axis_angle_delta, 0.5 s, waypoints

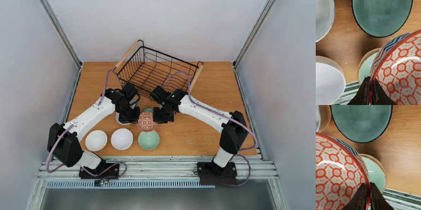R 210 1 153, 0 32 -95, 1 -95 -32, 5. L 212 112 152, -2 -32 -95, -1 -95 32, 3. Camera -162 6 962, 50 -1 -86, -1 -100 0

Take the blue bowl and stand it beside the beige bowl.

right position: 0.0 -0.2 0.7; rotation: 0.74 0.68 -0.02 0.3; gripper: 2.8
left position: 0.0 0.2 0.0; rotation: 0.55 -0.28 0.79 0.7; gripper: 0.0
